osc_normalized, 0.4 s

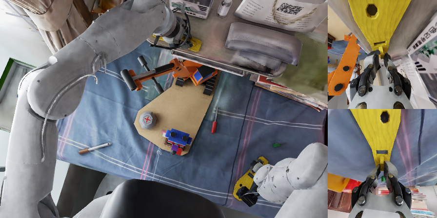R 280 -348 20, 16 -8 -98, 45 89 0, 8. L 600 39 273, 18 -43 -89, 97 -9 24, 9. Camera 218 8 1192, 16 4 -99, 27 -96 0

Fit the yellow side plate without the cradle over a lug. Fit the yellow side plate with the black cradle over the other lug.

[-0.018, 0.082, 0.223, 0.121, 0.077, -0.072, 1.00, -0.080, -0.051, 0.236, 0.050, -0.077, -0.131, 1.00]
